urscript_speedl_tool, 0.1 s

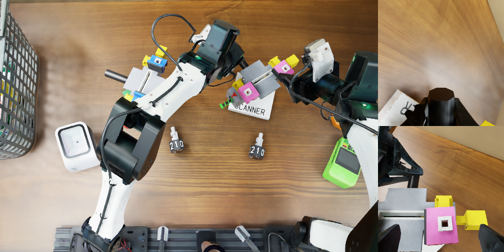R 256 716 375, -46 54 71, 83 -1 55, 73. L 123 807 469, 48 70 54, 59 -71 39, 20. Camera 906, -1 95 30, 100 1 0

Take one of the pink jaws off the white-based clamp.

speedl(in_tool([-0.023, -0.009, 0.062, 0.00, 0.02, -0.03]), a=5) # right
rq_move(72) # right
speedl(in_tool([0.000, 0.000, 0.000, 0.00, 0.00, 0.00]), a=5) # left
rq_move(220) # left
